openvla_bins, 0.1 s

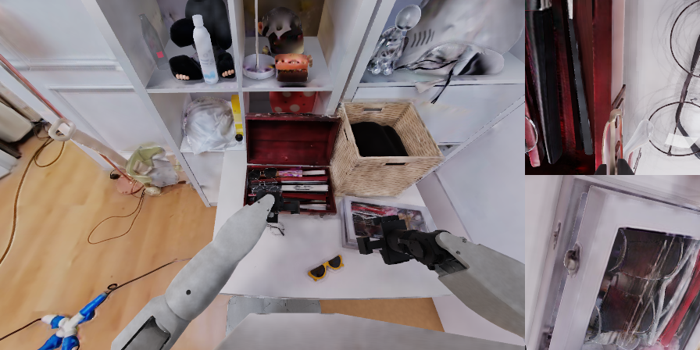R 363 193 619, 2 22 98, -14 -97 22, 80. L 19 127 733, 2 26 96, -2 96 -26, 5. Base. Head 0 58. Camera 804, 0 -53 -85

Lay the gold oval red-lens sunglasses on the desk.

128 128 128 128 128 128 225 126 141 122 136 130 131 0 128 128 128 128 128
